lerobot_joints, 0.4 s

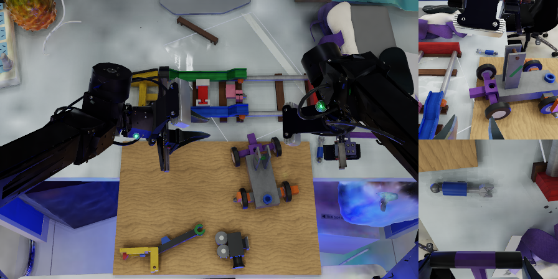R joints 15 98 71 -60 15 -71, 316 -269 72, 8 -27 -96, 99 -6 10, 63. L joints -28 102 57 7 54 36, 316 -11 120, 3 -94 -34, -100 -2 -3, 23. Camera -5 -2 855, 37 -2 -93, -4 -100 1
{"right_j1.pos": 15.3, "right_j2.pos": 98.0, "right_j3.pos": 71.1, "right_j4.pos": -60.1, "right_j5.pos": 15.4, "right_j6.pos": -71.2, "right_grip.pos": 72, "left_j1.pos": -27.6, "left_j2.pos": 101.9, "left_j3.pos": 57.2, "left_j4.pos": 6.5, "left_j5.pos": 54.4, "left_j6.pos": 36.3, "left_grip.pos": 26}

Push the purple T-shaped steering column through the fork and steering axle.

{"right_j1.pos": 17.1, "right_j2.pos": 90.9, "right_j3.pos": 70.9, "right_j4.pos": -56.9, "right_j5.pos": 10.4, "right_j6.pos": -57.3, "right_grip.pos": 26, "left_j1.pos": -27.6, "left_j2.pos": 101.9, "left_j3.pos": 57.2, "left_j4.pos": 6.5, "left_j5.pos": 54.4, "left_j6.pos": 36.3, "left_grip.pos": 26}
